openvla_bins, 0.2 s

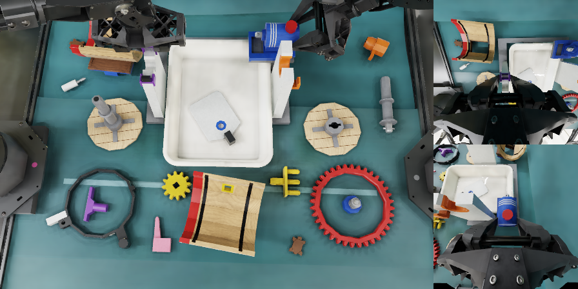R 159 -226 787, -70 20 68, 1 -96 29, 46. L -127 -185 709, 2 6 100, 100 1 -2, 27. Camera 785, -1 -30 -95

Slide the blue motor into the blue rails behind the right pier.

124 127 128 128 128 128 125 128 128 128 128 128 128 53
